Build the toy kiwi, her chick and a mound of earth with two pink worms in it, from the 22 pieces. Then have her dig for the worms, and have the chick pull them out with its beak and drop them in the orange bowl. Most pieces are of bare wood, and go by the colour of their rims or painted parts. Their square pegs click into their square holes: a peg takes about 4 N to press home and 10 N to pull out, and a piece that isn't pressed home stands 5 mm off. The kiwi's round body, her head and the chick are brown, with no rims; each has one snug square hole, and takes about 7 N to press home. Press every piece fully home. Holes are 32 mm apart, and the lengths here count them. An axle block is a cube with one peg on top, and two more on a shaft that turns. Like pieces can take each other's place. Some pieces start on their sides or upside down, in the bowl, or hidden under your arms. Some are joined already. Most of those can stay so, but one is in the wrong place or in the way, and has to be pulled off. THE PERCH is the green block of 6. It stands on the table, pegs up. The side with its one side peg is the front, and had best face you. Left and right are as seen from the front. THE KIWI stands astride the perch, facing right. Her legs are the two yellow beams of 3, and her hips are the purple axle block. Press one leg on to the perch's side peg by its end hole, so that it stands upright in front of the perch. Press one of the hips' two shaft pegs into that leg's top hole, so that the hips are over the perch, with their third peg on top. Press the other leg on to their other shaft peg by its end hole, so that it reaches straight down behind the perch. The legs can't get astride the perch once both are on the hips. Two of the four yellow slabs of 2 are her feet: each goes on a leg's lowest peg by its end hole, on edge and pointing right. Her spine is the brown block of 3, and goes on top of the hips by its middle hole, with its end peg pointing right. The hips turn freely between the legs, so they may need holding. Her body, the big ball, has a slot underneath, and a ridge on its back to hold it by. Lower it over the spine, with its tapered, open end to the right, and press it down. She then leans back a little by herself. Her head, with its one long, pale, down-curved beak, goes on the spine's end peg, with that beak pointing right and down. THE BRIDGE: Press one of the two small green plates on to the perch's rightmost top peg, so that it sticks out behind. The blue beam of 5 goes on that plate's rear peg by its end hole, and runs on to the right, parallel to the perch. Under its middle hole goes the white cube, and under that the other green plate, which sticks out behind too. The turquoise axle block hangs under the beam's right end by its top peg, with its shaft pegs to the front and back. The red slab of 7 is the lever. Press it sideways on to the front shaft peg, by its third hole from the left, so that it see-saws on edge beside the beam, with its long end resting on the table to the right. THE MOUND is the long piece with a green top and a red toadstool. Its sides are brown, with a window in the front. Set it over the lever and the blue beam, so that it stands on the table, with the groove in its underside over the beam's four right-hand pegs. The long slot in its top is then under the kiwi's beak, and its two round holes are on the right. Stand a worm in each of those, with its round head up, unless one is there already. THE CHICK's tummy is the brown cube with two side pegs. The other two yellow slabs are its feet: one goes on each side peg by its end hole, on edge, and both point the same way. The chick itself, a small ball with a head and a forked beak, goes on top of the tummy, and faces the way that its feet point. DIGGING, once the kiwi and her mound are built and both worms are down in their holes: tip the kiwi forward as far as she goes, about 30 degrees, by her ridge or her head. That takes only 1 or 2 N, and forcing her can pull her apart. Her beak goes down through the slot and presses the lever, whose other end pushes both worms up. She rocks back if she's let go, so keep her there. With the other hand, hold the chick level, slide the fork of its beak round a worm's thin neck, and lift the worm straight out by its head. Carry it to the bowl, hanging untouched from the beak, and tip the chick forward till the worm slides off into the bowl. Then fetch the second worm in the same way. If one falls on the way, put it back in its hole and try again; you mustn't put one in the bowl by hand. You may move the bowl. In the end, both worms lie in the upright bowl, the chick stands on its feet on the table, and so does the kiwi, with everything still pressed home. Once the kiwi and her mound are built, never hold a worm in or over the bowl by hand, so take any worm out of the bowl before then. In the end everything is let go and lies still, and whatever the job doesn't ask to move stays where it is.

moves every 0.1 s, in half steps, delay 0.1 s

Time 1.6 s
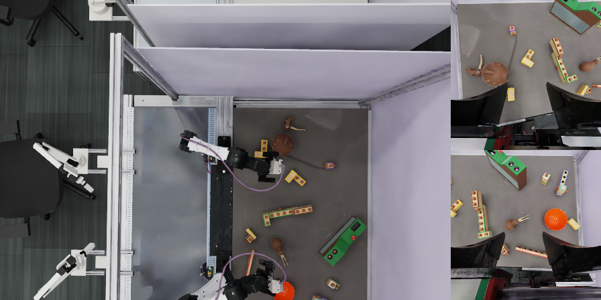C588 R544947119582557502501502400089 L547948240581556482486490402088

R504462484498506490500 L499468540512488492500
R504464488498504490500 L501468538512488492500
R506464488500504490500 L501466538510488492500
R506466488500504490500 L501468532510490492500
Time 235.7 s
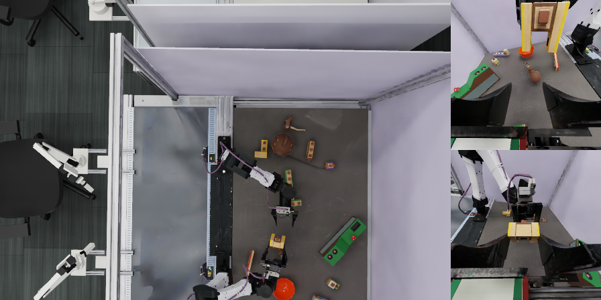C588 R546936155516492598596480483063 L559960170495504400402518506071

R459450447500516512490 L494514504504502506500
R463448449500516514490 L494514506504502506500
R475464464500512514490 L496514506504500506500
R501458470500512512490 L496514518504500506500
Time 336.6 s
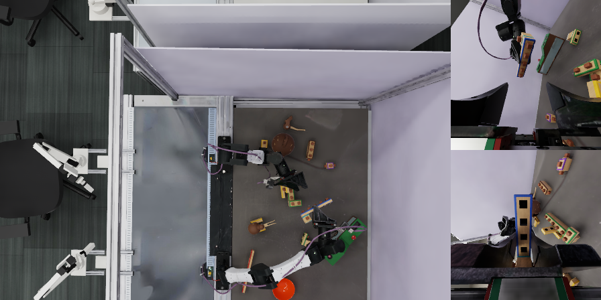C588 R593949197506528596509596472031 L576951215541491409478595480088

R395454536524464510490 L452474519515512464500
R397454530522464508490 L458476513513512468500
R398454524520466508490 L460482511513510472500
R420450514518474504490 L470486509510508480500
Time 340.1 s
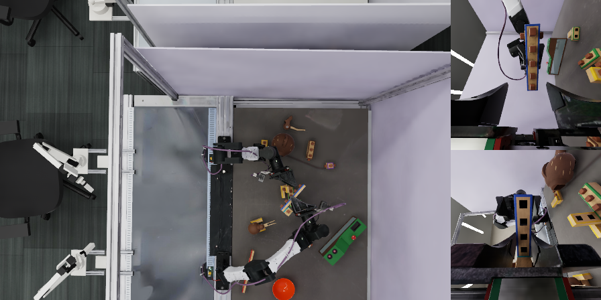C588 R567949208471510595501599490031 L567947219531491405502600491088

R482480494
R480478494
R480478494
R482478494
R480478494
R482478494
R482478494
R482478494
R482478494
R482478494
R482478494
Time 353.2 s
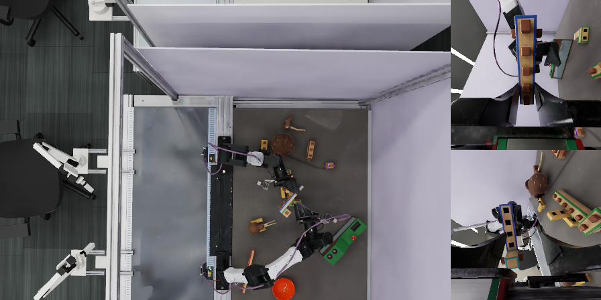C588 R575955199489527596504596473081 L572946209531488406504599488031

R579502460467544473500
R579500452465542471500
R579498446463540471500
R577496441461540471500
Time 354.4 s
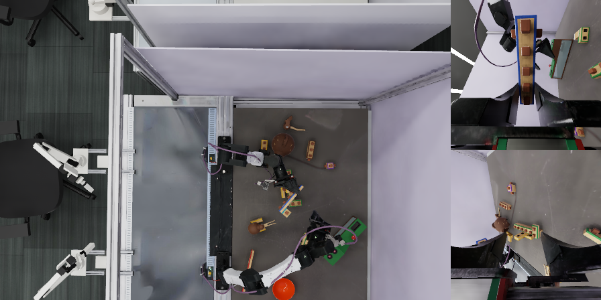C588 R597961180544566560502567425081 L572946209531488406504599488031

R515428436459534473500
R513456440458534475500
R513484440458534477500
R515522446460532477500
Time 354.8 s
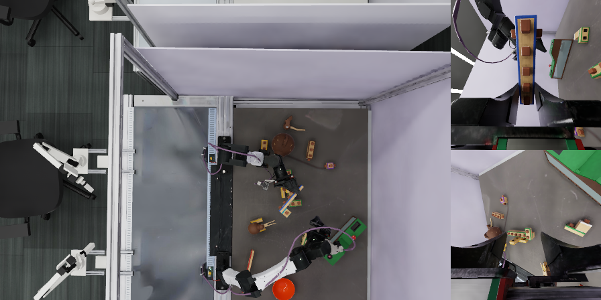C588 R598954173558570541497553415081 L572946209531488406504599488031

R513556450460532481500
R515564458466528483500
R517560466468526479500
R519552468472526475500
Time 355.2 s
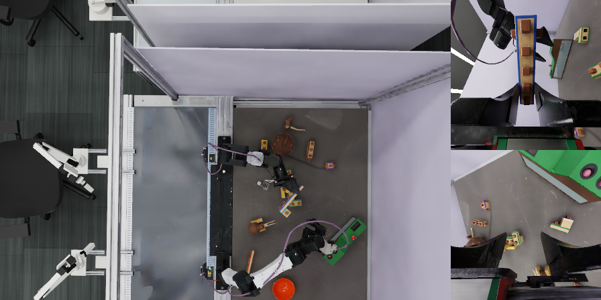C588 R596966168565574519489534407081 L572946209531488406504599488031

R517554468471526473500
R511548462473526471500
R509540460473526469500
R507534458475526468500
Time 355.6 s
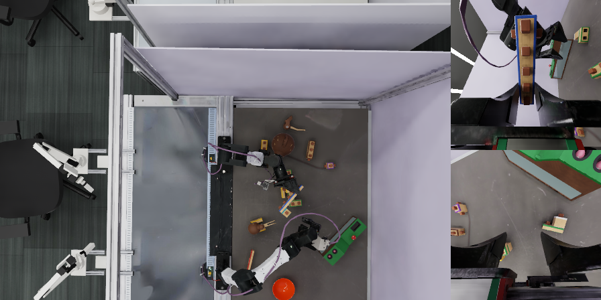C588 R593979164568573505484522404081 L572946209531488406504599488031

R501526454475526466500
R495522452475526464500
R493516450475526466500
R503498462483522470500
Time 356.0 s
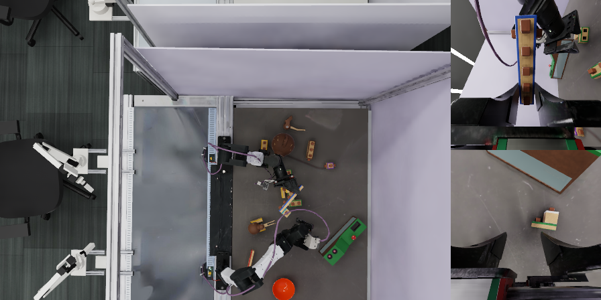C588 R588991158573567490478510403081 L572946209531488406504599488031

R507488466485520472500
R507484468488518474500
R499490466488518476500
R497490468488516478500
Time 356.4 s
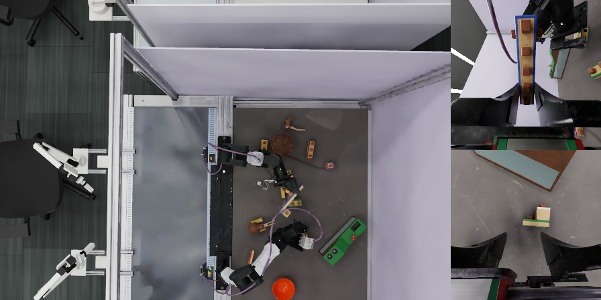C588 R585995154577560481473504404081 L572946209531488406504599488031

R499488472490514480500
R506482476492512482500
R506480478494512484500
R504480480494512484500
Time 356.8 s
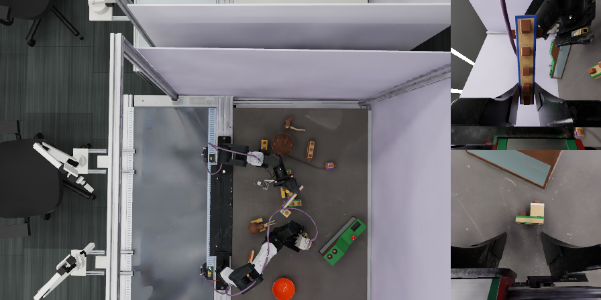C588 R584997152579557477471502404081 L572946209531488406504599488031

R500482478492512484500
R498486478492512486500
R502484482494510488500
R506480484496510488500
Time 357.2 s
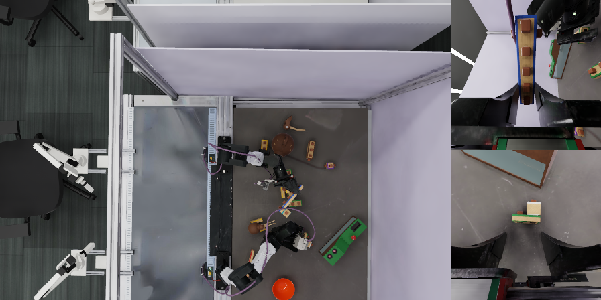C588 R582998150580555474469500405081 L572946209531488406504599488031

R508478486496508488500
R508478488496508490500
R508478488496508490500
R508478488496508490500
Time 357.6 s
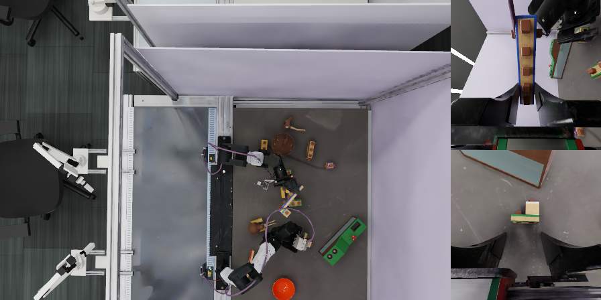C588 R582998150580554474469501405081 L572946209531488406504599488031

R508478488496508490500
R508480490496508490500
R508480490496508492500
R508480490496508492500
R508480490496508492500
R508480490496506492500
R508480490496506492500
R508480490496506492500
R508480490496508492500
R508480490496508492500
R508480490496508492500
R508480490496506492500
R508480490496506492500
R506482492498506492500
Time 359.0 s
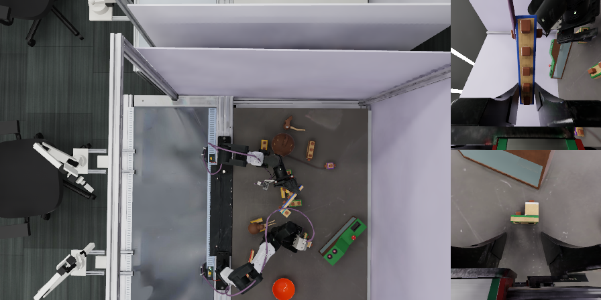C588 R582997149580553473468500405081 L572946209531488406504599488031

R506482492498506492500
R506484492498506494500
R506484494498504494500
R506484494498504494500
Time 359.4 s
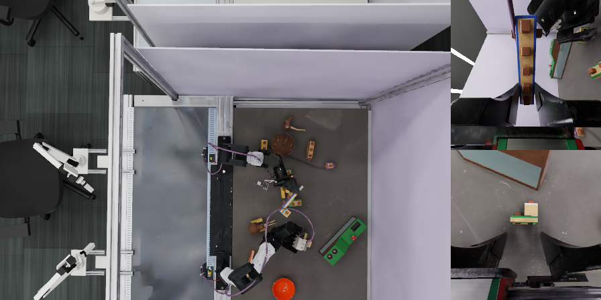C588 R582997149581552472467500405081 L572946209531488406504599488031

R506486494498504494500
R506484494498506494500
R506484494498506494500
R508484494498506494500
R508486494498506494500
R508486494498506494500
R508486494498506494500
R514490492498506494500
R518492492500506494500
R522496492500504494500
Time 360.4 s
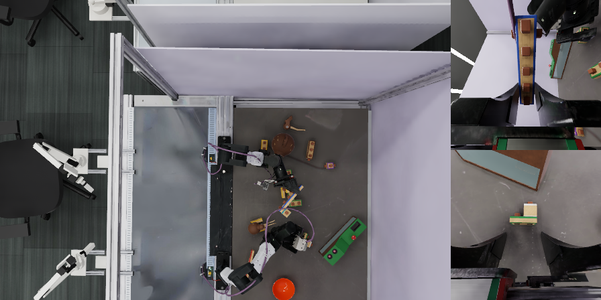C588 R583997149581552471467500406081 L572946209531488406504599488031

R526500490500504494500
R528504491
R528510487
R530516485
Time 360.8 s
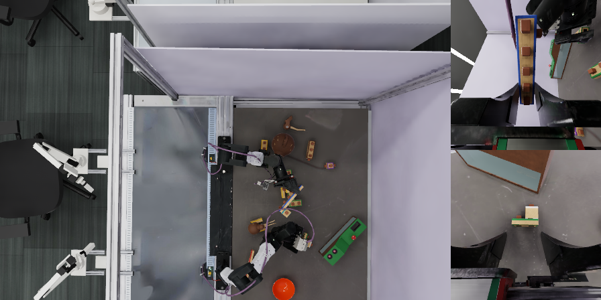C588 R584996149582550472467502406081 L572946209531488406504599488031

R530520485
R530522489
R528520493
R530518495
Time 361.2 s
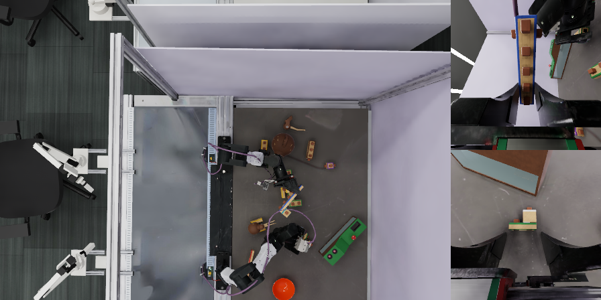C588 R586997147582549470465500406081 L572946209531488406504599488031

R532516497
R534516497
R530514499
R526512502
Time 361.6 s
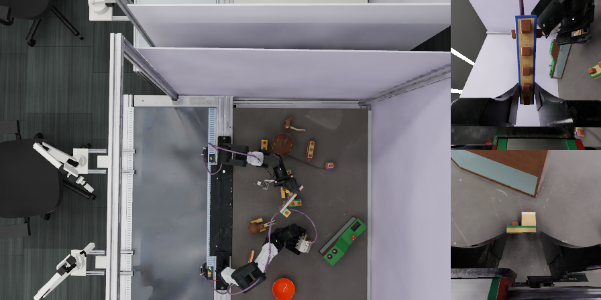C588 R588998146582549469465500406081 L572946209531488406504599488031

R522510504
R520508506
R520510504
R518510504
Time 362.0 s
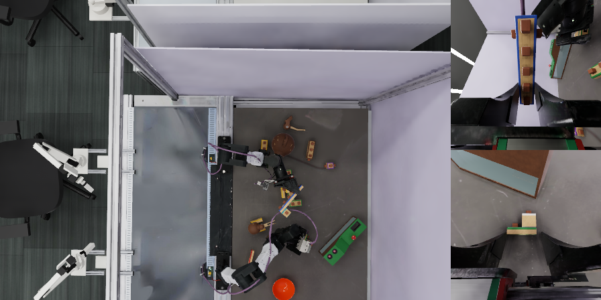C588 R589998146582549470465500406081 L572946209531488406504599488031

R518510504
R518510504
R518510504
R518512504
R518512502
R514510502
R510508500
R510506502
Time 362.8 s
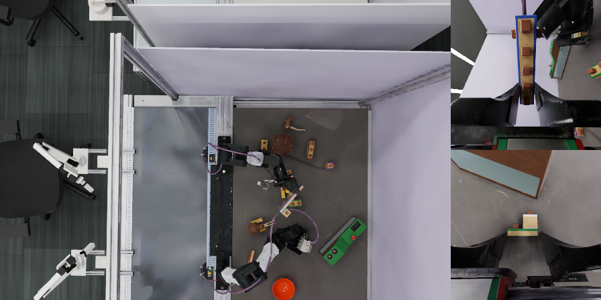C588 R590999146582549470465500406081 L572946209531488406504599488031

R510506502
R510506502
R510506502
R510506502
R510506500
R506504500
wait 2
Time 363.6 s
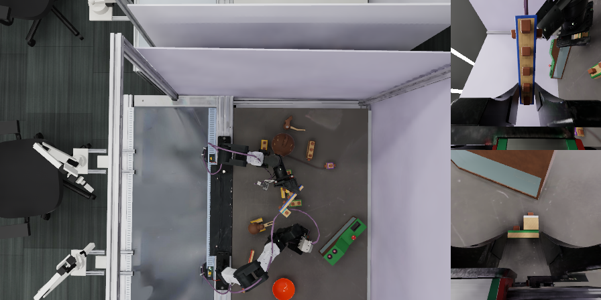C588 R591999146582549470465500406081 L572946209531488406504599488031

hold
R502498502500500500460
R502498502500500500460
R502498502500500500460
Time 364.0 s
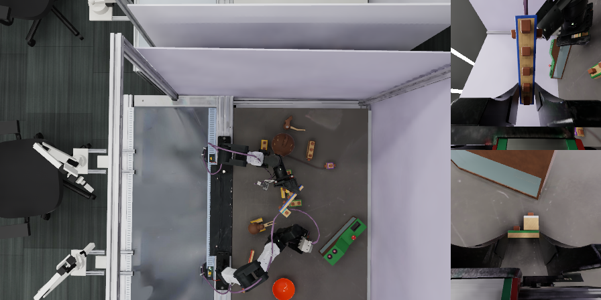C588 R591999146582549470465501406067 L572946209531488406504599488031

R500502500500500500460
R498502498500500502460
R498502498500500500460
hold
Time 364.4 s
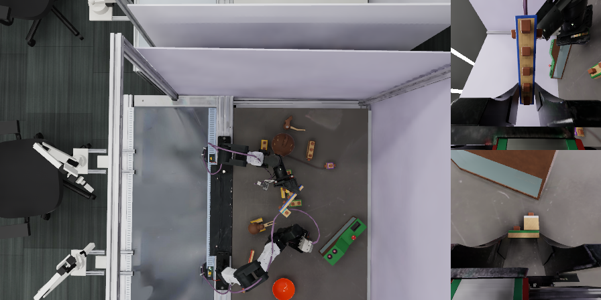C588 R591999146582549470466501406063 L572946209531488406504599488031

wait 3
L502500500
L502502498
L504504498498502506490
L508506496498502512490
R498502498 L516510494496504522490
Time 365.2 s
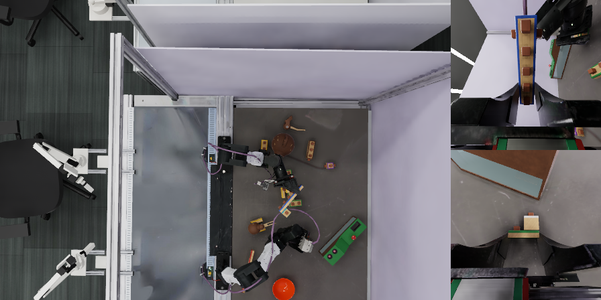C588 R591999147582549471466501406063 L572946209531488406504599488031

R498502496 L522516490495504534490
R498502496 L530520485493506546490
R498502498 L536522483491506554490
R496502498 L538526479491506558490
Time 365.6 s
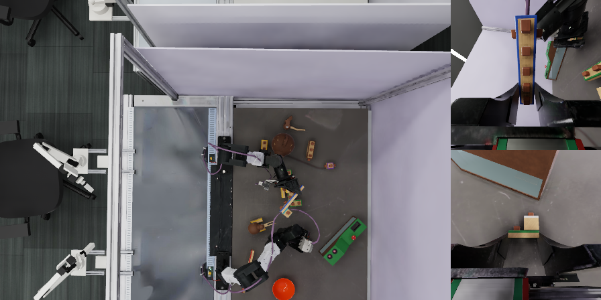C588 R591999147582549471466501406063 L574948208531490406490599486031

R496502498 L536530479491506562490
R496502498 L534532479491506564490
R496502498 L534532479489506566490
R498502498 L532532479489504566490
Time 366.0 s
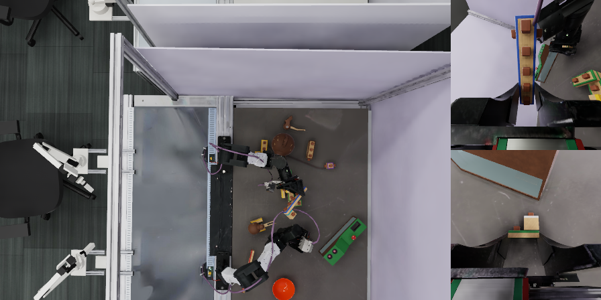C588 R591999147582549471466501406063 L577950207531493405469594483031

R498502496 L528532479489504566490
R498502498 L524530480491504566490
R498502498 L522526480491504564490
R498502498 L522526480491502566490
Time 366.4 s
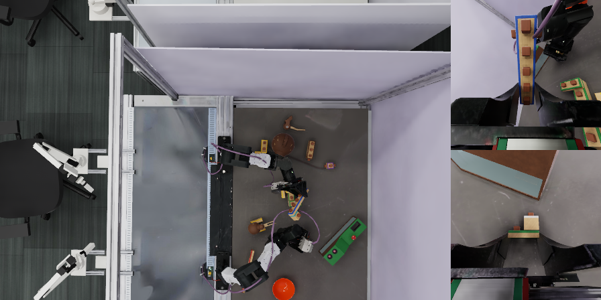C588 R591999147582549471466501406063 L580954205531498405445581480031

R498502498 L518528478491502566490
R498502498 L516526478491502566490
R496502498 L514524478491502566490
R498502498 L510522480491502564490
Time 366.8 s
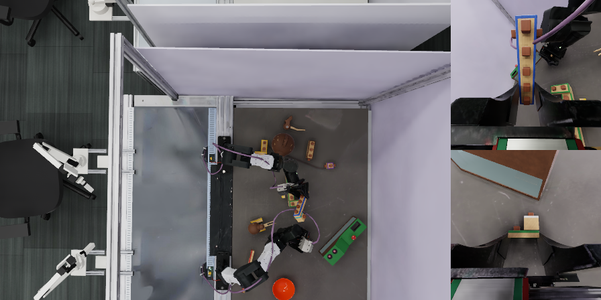C588 R591999147582549471466501406063 L582957202530502405426563478031

R498502498 L508520480491502564490
R498502498 L506520478493502564490
L504516478493502564490
R496502498 L502514476493502564490
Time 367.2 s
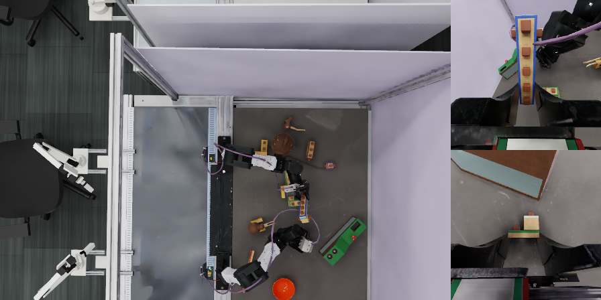C588 R591999146582549471466501406063 L583959201530507405412540475031

R498502498 L500514478493500564490
L498514478493500564490
R498502498 L498512478493500564490
L496508478493500564490
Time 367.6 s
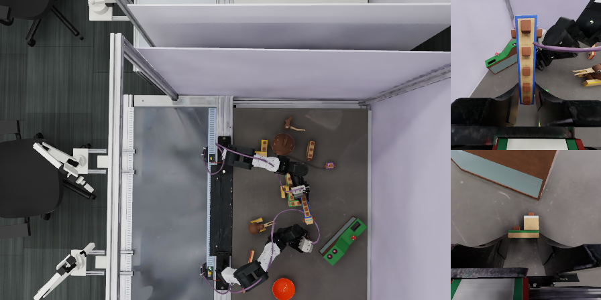C588 R591999146582549471466501406063 L583961199529512405405515473031

R498502498 L496504478493500562490
L494502478493500562490
R498502498 L492502478493498562490
L490500478493498562490
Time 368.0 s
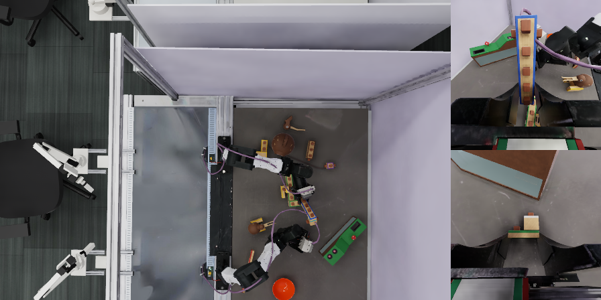C588 R591999146582549471466501406063 L583962197527517405405488471031

L490500478495498562490
R498502498 L490496478495498562490
L490494478495498562490
L488492480495498560490
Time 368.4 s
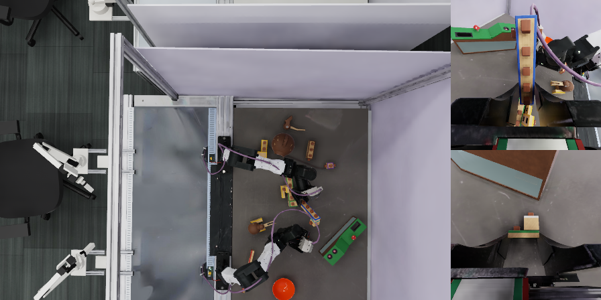C588 R591999146582549471466501406063 L582962195524522405412463469031

L488492480495498558490
L490492482495498548490
L490492484497500538490
L494494486496502526490
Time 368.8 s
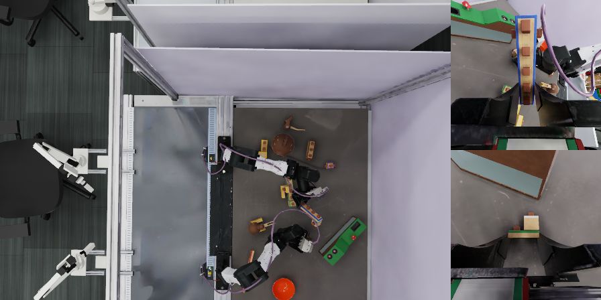C588 R591999146582549471466501406063 L580962193521526406425443467031

L498490488496502516490
L500490490496504508490
L500490490498504504490
L502490490
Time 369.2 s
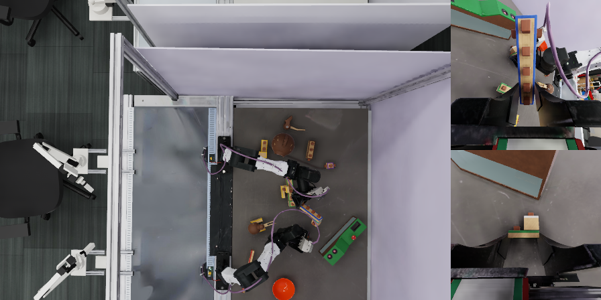C588 R591999146582549471466501406063 L579962193521527406430437466031

L502488490
L502488490
L502486488496504500490
L504486488496504500490
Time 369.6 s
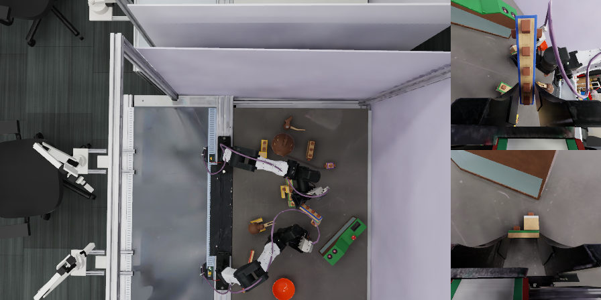C588 R591999146582549471466501406063 L579963193520528406431437466031

L504486488496506500490
L504486488496506498490
L504486488496506498490
L504486488496506498490
L504486488496506498490
L504486488496506498490
L504484488496506498490
L504484488496506498490
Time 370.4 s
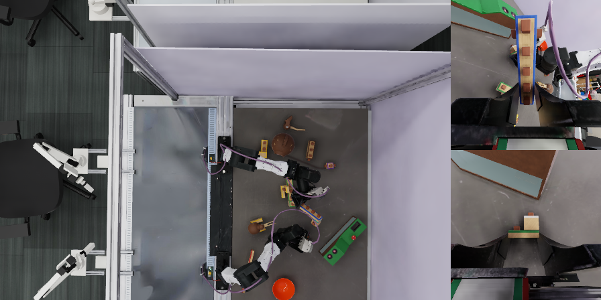C588 R591999146582549471466501406063 L579963193520528406431436466031

L502486490496506500490
L500490492
L498490492
L498490492
L498490492
L498490492
L498490492
L498490492
L498488492496504506490
L496488490496504510490
